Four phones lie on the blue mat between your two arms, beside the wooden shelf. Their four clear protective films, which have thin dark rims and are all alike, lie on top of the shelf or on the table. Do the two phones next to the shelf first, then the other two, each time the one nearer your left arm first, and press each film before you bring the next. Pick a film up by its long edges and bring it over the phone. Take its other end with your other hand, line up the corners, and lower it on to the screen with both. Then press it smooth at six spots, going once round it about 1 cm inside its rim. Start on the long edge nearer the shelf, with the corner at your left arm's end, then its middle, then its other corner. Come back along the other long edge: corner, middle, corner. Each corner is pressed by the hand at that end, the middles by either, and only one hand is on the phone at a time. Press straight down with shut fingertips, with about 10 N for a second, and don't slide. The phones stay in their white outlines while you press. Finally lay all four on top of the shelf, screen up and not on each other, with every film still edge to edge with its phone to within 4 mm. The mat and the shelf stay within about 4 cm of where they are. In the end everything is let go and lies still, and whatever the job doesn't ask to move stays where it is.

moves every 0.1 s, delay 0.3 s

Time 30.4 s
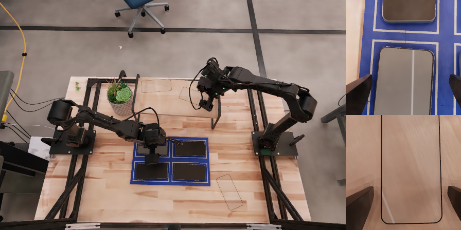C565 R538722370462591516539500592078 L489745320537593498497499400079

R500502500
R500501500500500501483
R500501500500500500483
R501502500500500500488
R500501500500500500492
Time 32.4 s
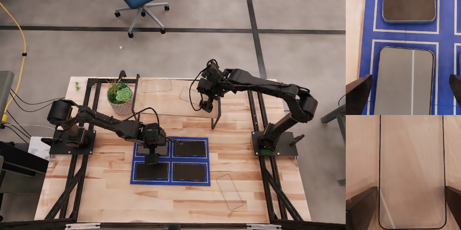C565 R539721369462591515538501592070 L489745320537593498497499400079

R494493435500491501490
R494494433500491501490
R494495433500491501490
R494513440500490501490
R493529447500488502490
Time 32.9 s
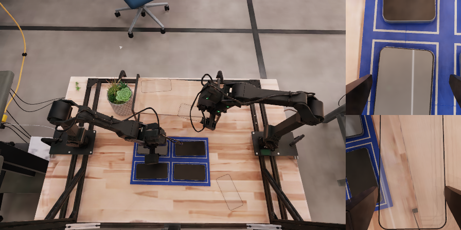C565 R536717340460591509524501597070 L489745320537593498497499400079

R494548469500488502490 L507500500
R495560487501490501490 L516500500
R496561501501492500490 L526499501
R497556502500492501490 L531499500
R497542502500495501490 L528499501
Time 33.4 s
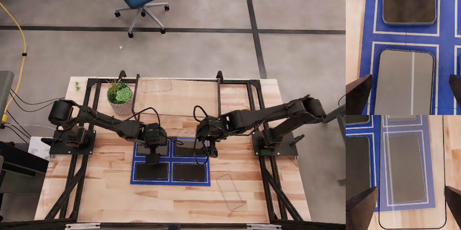C565 R534735320458591503506500600070 L492745320537593498498499400079

R497531500500497501490 L523499500
R496512500 L512499500
R498503500 L504500500
R497497500
R497497500
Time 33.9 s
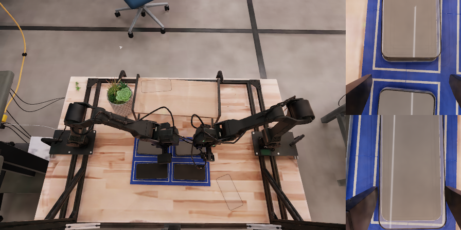C565 R534755321458591499498500600070 L504745321537593498498499400079

R498498500
R498497500
R498498499
hold
hold
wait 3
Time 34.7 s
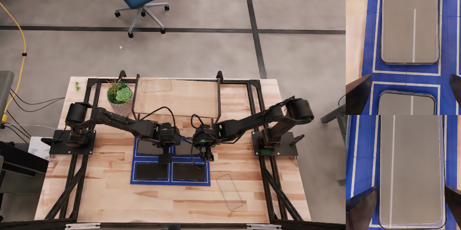C565 R534754321458591499498500600070 L504745321537593498498499400079

L510500500
L520501500
L522502501
L518504501
L512505501
L507505501
L502504501
L501502500
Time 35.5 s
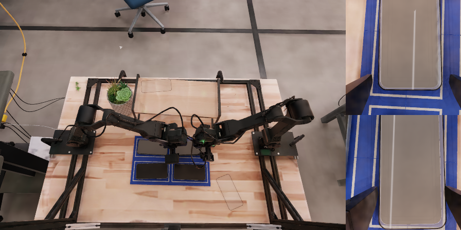C565 R534754321458591499498500600070 L512747321537593498498499400079

L500501500499500500483
L500500500499500500483
L500500500500500500489
L500500500500500500492
L500500501500500500492
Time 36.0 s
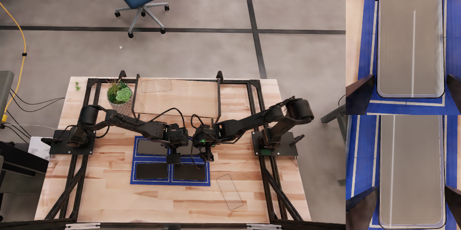C565 R534754320458591499498500600070 L513749321537593497498498400071

L500500501500500500492
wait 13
R500503500500500501490 L501502499
R500505500500500502490 L501503499500500502490
R501506500 L501504500
R500505500500500502490 L501503500
R501506501 L500504500
R501505500 L500504500
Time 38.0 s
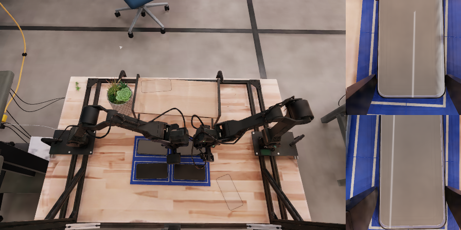C565 R534756320456590499498500600070 L513750321535594498498498400071

R500503500 L500503500
hold
R501501500500500499490 L500501500
R500501500500500498490 L501502500
L501502500500500499490
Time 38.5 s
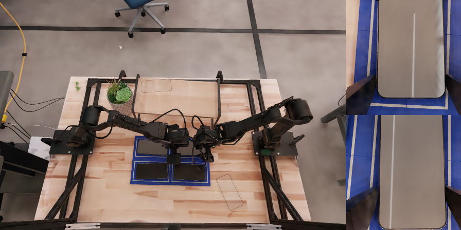C565 R534757320455589499498500600070 L513751321535594498497498400071

hold
hold
hold
hold
hold
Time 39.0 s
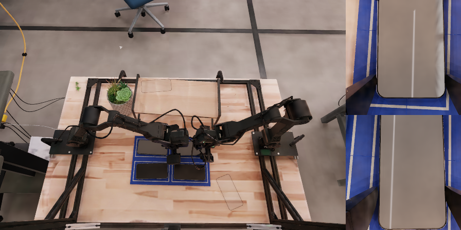C565 R534757320456590499498500600070 L513752321535593498497498400070

R501501501500500499514 L500500500500500499514
R501501501500500499510 L500501500500500499510
R500501500500500499508 L500500500500500500508
hold
hold
hold
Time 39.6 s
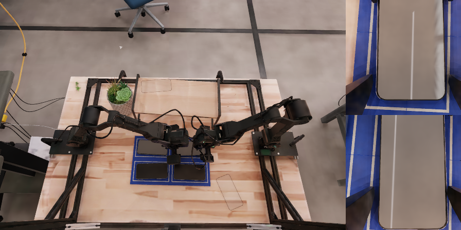C565 R534758321457590499498500600078 L513752321536593497497498400079

hold
R501493500 L500493500
R500486500 L499487500
R508489498502500498460 L499490502502500501460
R516496495504501497460 L499496504503500503460
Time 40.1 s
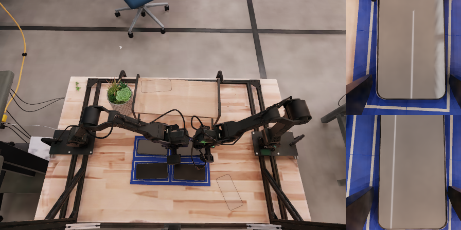C565 R534757320457590499498500600078 L513751321536593498497498400079

R529499491507501495460 L498500508504499505460
R537499489509501493460 L498501509505499506460
R540498489510501492464 L497501510506499507464
R541498489509502492479 L498500510507499507478
R534499491507501493500 L498500508505499506500
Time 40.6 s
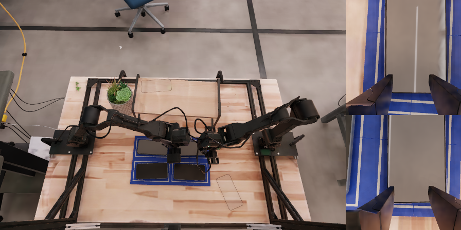C565 R544754318463593507498491600021 L513749323531595503498503400022

R526499493506501495500 L498500506504500505500
R513499497503500497500 L499501503502500503500
R504500499
hold
hold
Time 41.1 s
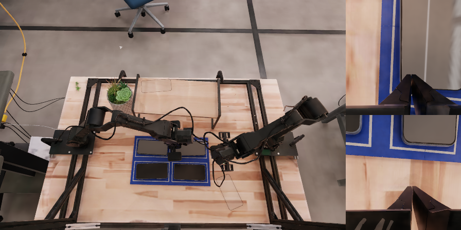C565 R559753314473594519498479598000 L512749327522597511498511401000

hold
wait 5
L500504500
L500508500
L497512499500501502500
L494514500500500503500
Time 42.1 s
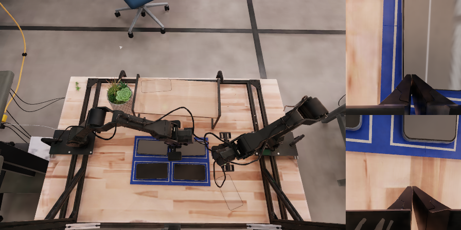C565 R559753314473594519498480598000 L512750327522597511498511401000

L495508500
L497506500
L497505500
L497505499
L497506499
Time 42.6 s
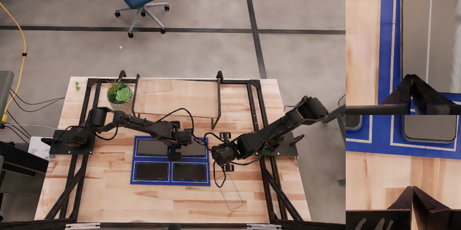C565 R559753314473594519498480598000 L512752327522597511498512401000

L496506500
L497505500
L497506500
L497505500
L497505499
L496505500
L497506499
L499495500500501500500
L502484501500500498500
L519487500
L536490501
L541497501
L536502501
L521506500
L507509500
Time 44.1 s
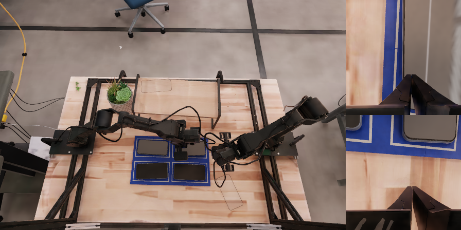C565 R559753314473594519498480598000 L523748327522597511499512401000

L497513500500500502500
L494516499500501504500
L496510499
L497506498
L497506499
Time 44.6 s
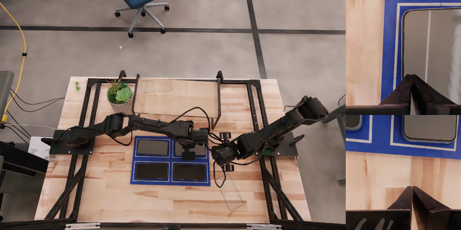C565 R559753314473594519498480598000 L528752327522597511498512401000

L497506499
L497506499
L497507500
L497506500
L497506499
L497506500
L497506500
L497506499
L497507500
L499495499500500500500
L502483499500500498500
R490500507 L489488498
R480502515 L475495495
R468503524501500501500 L459500490
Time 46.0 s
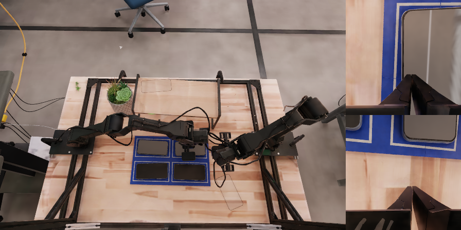C565 R559753314473594519498480598000 L527751327521597511498512401000

R461504528 L447501488
R465503526 L441501487
R472502520 L441501487
R485501510 L452500490
R494500503 L463500493500500501500
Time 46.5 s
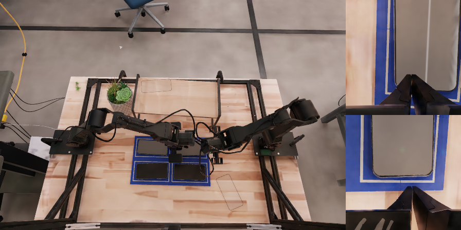C565 R544754325472594520498479598000 L507748323522597511497512401000

L481500496
L493500499
hold
hold
hold
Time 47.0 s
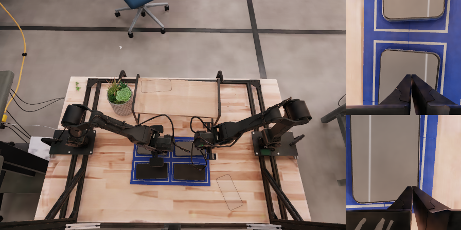C565 R541755328473594519498479598000 L492747320521597511497512401000

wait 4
R500503500
R501508500
R504509501500501498500
R506509500500501497500
R504506500
R504504500
R504504501
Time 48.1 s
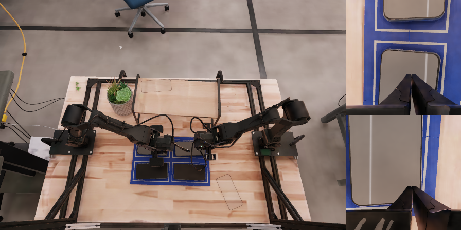C565 R541757327473594519499480598000 L492747320522597511497512401000

R504504500
R504505500
R504504500
R504504500
R503504500
R504504500
R503504500
R504505500
R504504500
R502496501500500499500
R499488501500500501500
R498489486
R499493472
R500499468
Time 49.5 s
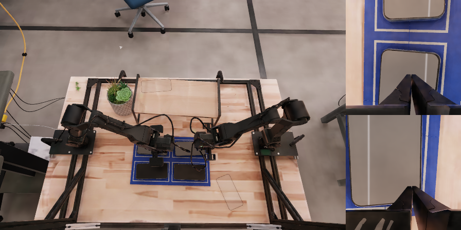C565 R541756327474595519498480598000 L492747320522597511497512401000

R501504471
R501507484
R500508495
R502509501500500499500
R505509501500500497500
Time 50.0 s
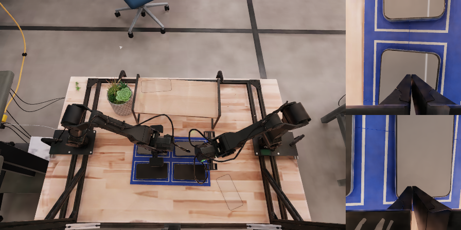C565 R541755314473594519499480598000 L492747320522597511497512401000

R505506500
R504504500
R504504501
R503504501
R503504501
R504504501
R504504501
R503504501
R503503501
R504504501
R503504501
R504504501
R501495501500500500500
R499488501500500501500
R480489500
R464492499
R458498499
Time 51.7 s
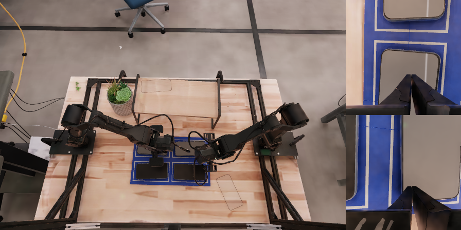C565 R542756315474595519499480598000 L492747320522597511497512401000

R463503499
R479502500
R493500500
hold
hold
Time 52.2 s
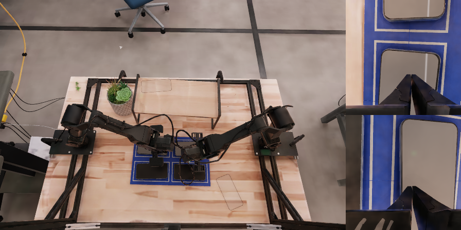C565 R525755315473594519499480598000 L492747320522597511497512401000

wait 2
R501504500
R501508501
R503510501501500499500
R505510500501500498500
R505507500
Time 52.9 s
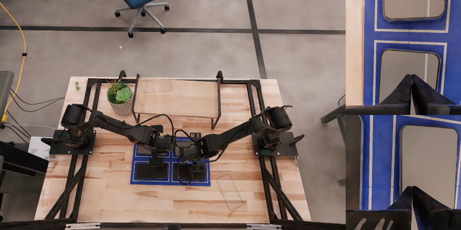C565 R525756315473594519499480598000 L492747320522597511497512401000

R504505500
R504505501
R503505501
R503505501
R503505500
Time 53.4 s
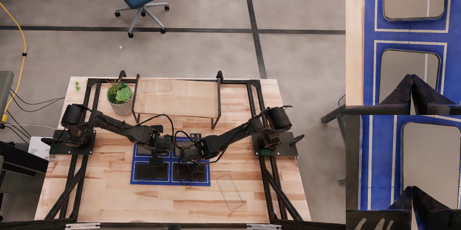C565 R525757315472594520499479598000 L492747320522597511497512401000

R503504500
R504505501
R504505500
R504505501
R503505501
R503505501
R501495500500500499500
R498487500500500501500
R510490500 L511501497
R522495500 L522501493
R540500500 L536502490
R551500499 L544503488
R556499500500500499500 L539502488
R555499500 L531502491
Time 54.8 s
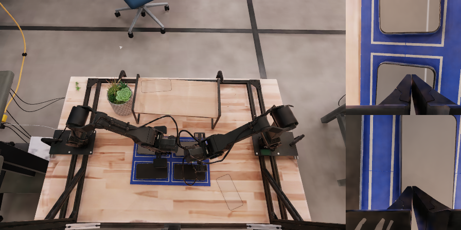C565 R534754314472594520498479598000 L500748318522597511497512401000

R545499500 L516505495
R535499500 L505508498
R517499500 L497512500499500502500
R505500500 L495514500499500503500
L496508500
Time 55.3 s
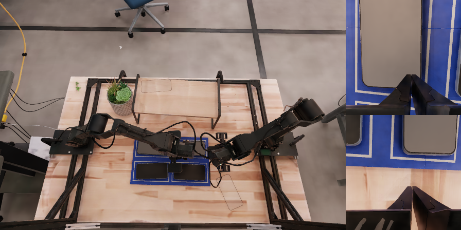C565 R557753314473594520498479598000 L512751314521597511497512401000

L496505501
L497506500
L497506500
L497505500
L497506500
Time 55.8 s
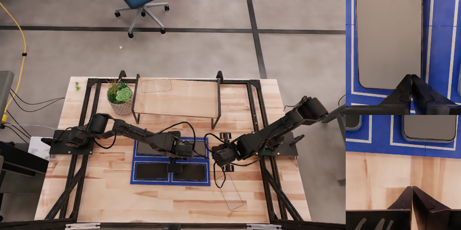C565 R559753314473594520499479598000 L512752314522597511497512401000

L497506500
L497505500
L497505500
L497505500
L497505500
L497506500
L500495500500500500500
L502485501501500498500
L502489501
L502495499
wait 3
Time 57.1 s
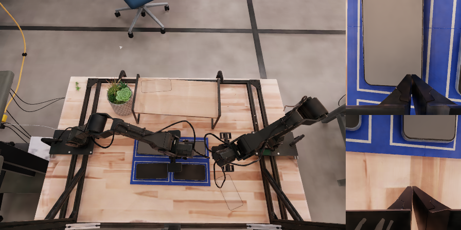C565 R559753314473594520499479598000 L512749315522597511498512401000

R494495498499500501540 L497490503499500500540
R487489495498500501540 L494480507499500500540
R470488488496499503540 L487466516499500498540
R458490484495499504540 L481457523499499497540
R446491479493499506538 L475451528498499497539
R441492477493499506525 L474448531498499497526
R439496476493499506509 L473449535498499497510
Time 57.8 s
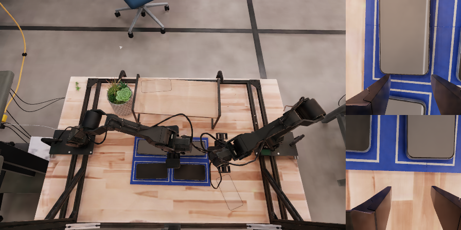C565 R548749310469594515499483599054 L508737320524596510499511401054

R440500477493499506500 L473452538498499497500
R444504479493499505500 L473462547498499497500
R448506480494500505500 L473471553498499496500
R460506484495500504500 L475485559497499496500
R469504487496499503500 L477495562498499497500
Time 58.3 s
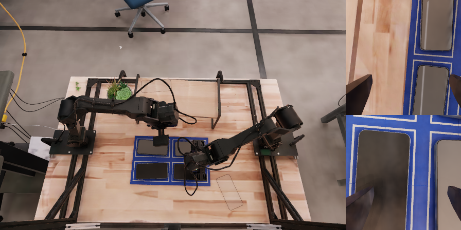C565 R519748298460592504499495600078 L496712339530595507501507400079

R485502494 L479503563498499497500
R495501498 L481505564498499497500
L482507562498499497500
L482507559499500497500
L486505545
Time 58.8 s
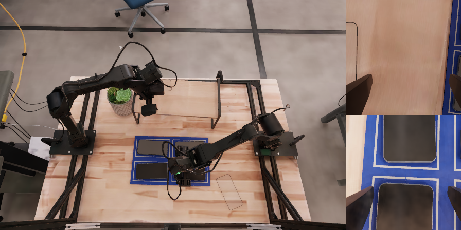C565 R506751294457590499498501600078 L485709370536593503504501400079

L489503536499500498500
L495502518
L499501506
hold
hold
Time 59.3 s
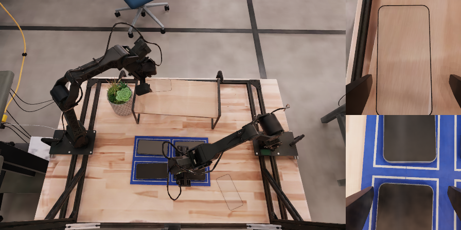C565 R506751293457590499498501600078 L478711392539592501505498400079

hold
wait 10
L499507500
L499513501
L499515501
L500511500
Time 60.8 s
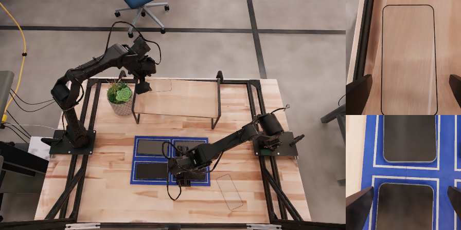C565 R506751293457590499498501600078 L478712391539592500504498400079

L500508500
L500506500
L500503500
L501502500
L500501500500499500483
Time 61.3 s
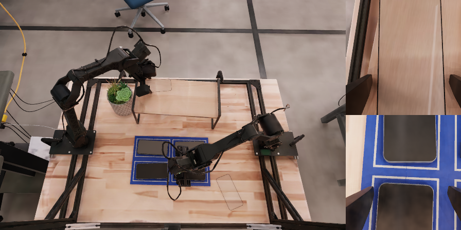C565 R506751293457590499498501600078 L478717391539592500505498400079

L499501500500499501483
L500501500500500501488
L500500500500500500492
L500501500500500500492
L499502500500500501492
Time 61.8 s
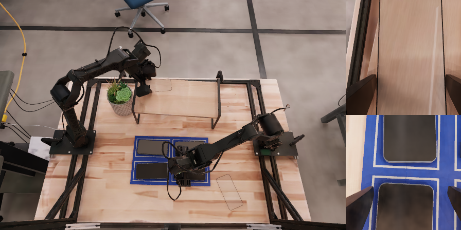C565 R506751293457590499498501600078 L478717391539592500505498400071

hold
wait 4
L500490496
L499479493
L500476472
L500478453500501498490
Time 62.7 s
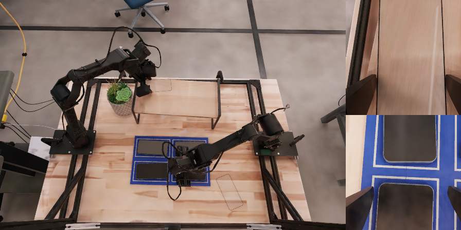C565 R506751293457590499498501600078 L478717391539592500505498400071

L499481438
L498481433499501499490
L498486432499501499490
L498492431
L497504432500502499490
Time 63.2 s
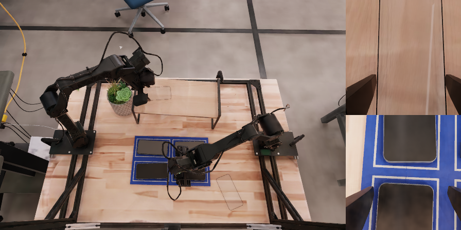C565 R506751293457590499498501600078 L477707368539592500504498400071

L498512433
L498527437499501499490
L498535441
L498541446499501499490
L498544447
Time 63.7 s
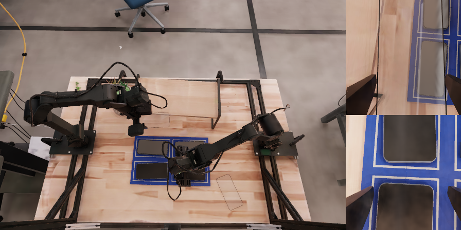C565 R506751293457590499498501600078 L476710334539592499501499400071

L499545447499502499490
L498546446
L499542449
L499540452499501499490
R495500500 L500533468
